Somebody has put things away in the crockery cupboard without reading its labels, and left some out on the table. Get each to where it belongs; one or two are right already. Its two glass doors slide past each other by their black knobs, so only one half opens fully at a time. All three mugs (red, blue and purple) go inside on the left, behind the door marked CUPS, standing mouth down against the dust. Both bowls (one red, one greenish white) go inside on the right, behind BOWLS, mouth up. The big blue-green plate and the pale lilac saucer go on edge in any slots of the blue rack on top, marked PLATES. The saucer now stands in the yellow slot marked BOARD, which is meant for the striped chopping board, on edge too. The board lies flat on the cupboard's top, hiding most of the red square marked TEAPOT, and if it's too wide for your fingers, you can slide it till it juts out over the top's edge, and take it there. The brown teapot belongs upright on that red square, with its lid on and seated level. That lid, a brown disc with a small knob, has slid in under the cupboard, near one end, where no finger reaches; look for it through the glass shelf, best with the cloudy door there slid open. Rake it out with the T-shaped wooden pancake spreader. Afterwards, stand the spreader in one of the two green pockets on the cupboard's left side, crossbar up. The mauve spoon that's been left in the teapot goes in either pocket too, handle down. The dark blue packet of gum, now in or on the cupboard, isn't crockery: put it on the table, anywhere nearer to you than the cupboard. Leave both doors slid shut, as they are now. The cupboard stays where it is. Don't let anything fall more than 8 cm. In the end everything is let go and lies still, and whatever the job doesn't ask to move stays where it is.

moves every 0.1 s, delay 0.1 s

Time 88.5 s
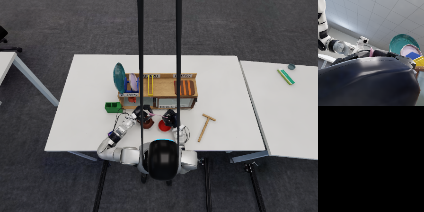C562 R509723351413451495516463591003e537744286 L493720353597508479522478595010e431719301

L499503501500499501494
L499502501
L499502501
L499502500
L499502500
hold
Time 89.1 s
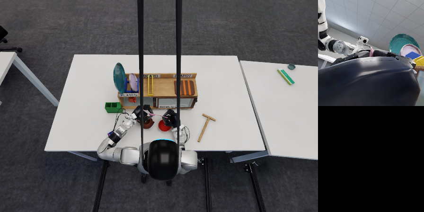C562 R509723351413451496516463591003e537744286 L493721353597509479522478595010e431719301

hold
hold
R500499500500500500534
R500499500500500500534
R500500500500500500524
R500501500500500499517 L501498499
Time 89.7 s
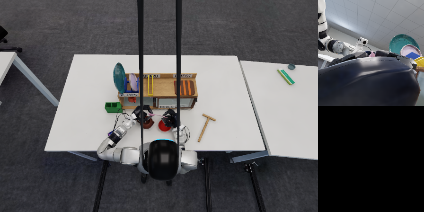C562 R509723351413451496517462591017e537744286 L492722353598510481521479596010e431719301

R500501500500500499511 L501498499
R500501500500500500508 L501498499
R500501500500500500507 L500498500
R500501500500500500506
R500501500499500499505
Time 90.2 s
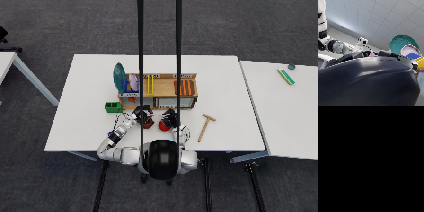C562 R509723351413451495517462591026e537744286 L492721353598509480521478595010e431719301

R500501500500500500505
R500500500500500500505 L490499501503500507494
R500500500500500500505 L479499502506501513494
R509506501 L461499504510501526494
R519511502 L448498506512501535494
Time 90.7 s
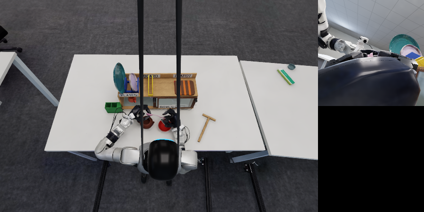C562 R509723351413451496517462591027e537744286 L489721353596517480524478594010e429716300

R530517504500501499500 L437497506510501543494
R534519505 L433496505507500546494
R537511500501503491500 L428494506503497546494
R539503495501504483500 L427492506501495544494
R530494492501504481500 L432487510501492537494
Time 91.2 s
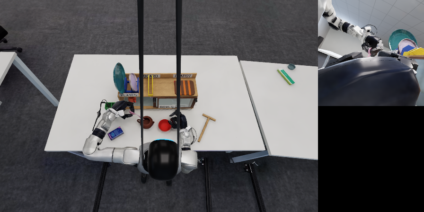C562 R522730351409458496514461591027e544744286 L460721356561578484540488591010e423694296

R521489493501504484500 L439482513503491532494
R511492496501503491500 L447477520505490528494
R506496499501502496500 L450474524506489527494
R504499501 L458478529506487523494
R504500501 L463485531504486521494
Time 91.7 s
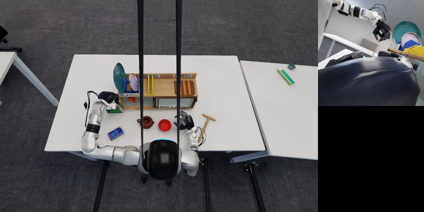C562 R528727348404474498510459591027e551742282 L438711365520598497534496594010e424688300

R503500501 L470496531502486517494
R503500501 L473503530500485515494
R503500501 L479513520499487511494
L485517512499490508494
L490512504499494504494
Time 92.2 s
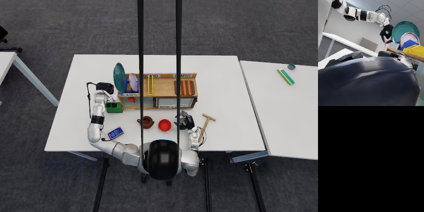C562 R529727348403474499510458590027e551742282 L430710377499600501520499598010e427692311

L494504502500496502494
L495500501
L496499501
L497499501
L497499501
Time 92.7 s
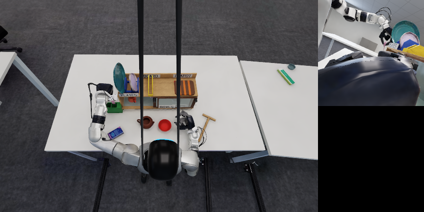C562 R529727348403474499511458590027e551742282 L429713378496600500517501599010e428693312

L498499501
hold
hold
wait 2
L503508500498500501494
L506517501494499502494
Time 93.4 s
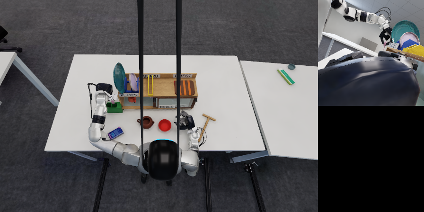C562 R529727348403474499511458590027e551742282 L428713378496600500515500599010e428693312

L506525500493498503494
L505529499493498503494
L501528499497499502494
L500528499
L499526499
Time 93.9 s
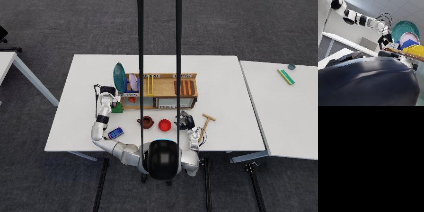C562 R529727349403474499511458590027e551742282 L430724378494600493513507599010e429697314

L500525500
L500521500
L499518500
L499510500
L499505499
